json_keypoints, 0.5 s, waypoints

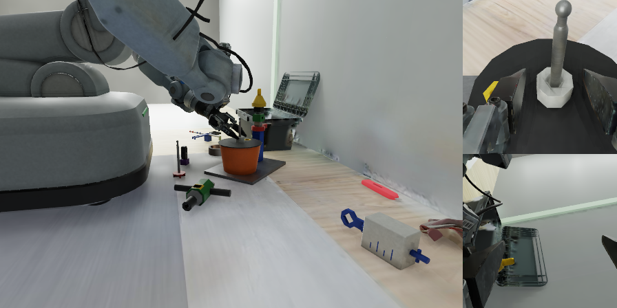R 279 -56 351, 29 95 9, 7 -11 99, 83. L 338 -10 132, 59 -64 -49, -74 -68 0, 46. Camera 107 -903 331, 21 94 -27, 98 -22 0
{"right": {"points": [243.5, -170.2, 340.3, 275.1, -50.2, 299.5, 282.7, -61.9, 401.9]}, "left": {"points": [266.9, 66.8, 191.0, 313.3, -32.8, 132.4, 362.2, 12.1, 132.4]}}

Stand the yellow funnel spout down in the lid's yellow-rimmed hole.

{"right": {"points": [289.4, -183.1, 330.0, 348.6, -71.8, 294.9, 310.4, -69.9, 392.1]}, "left": {"points": [234.7, 119.4, 239.7, 281.5, 19.8, 181.1, 330.4, 65.6, 180.8]}}
